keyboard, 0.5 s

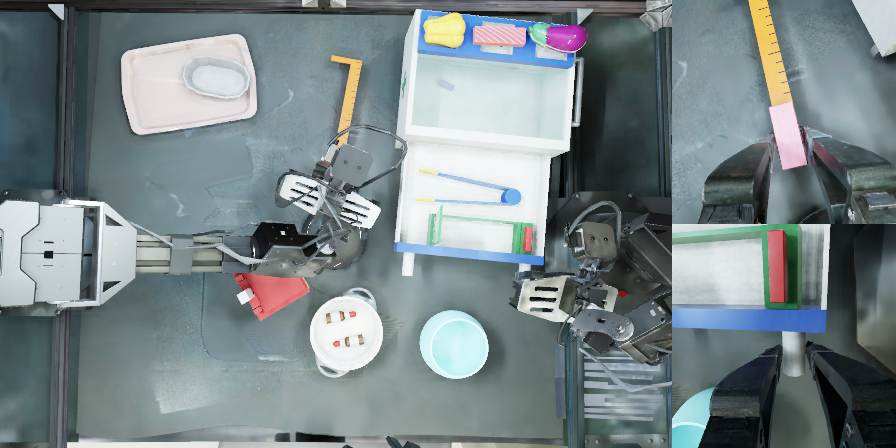R 317 783 -41, -18 94 30, 97 22 -9, 16. L 23 825 141, 15 71 69, 93 13 -33, 17. Camera 861, 3 100 6, 100 -3 0

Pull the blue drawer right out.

R> x16 L> d1 f7 l1 x17
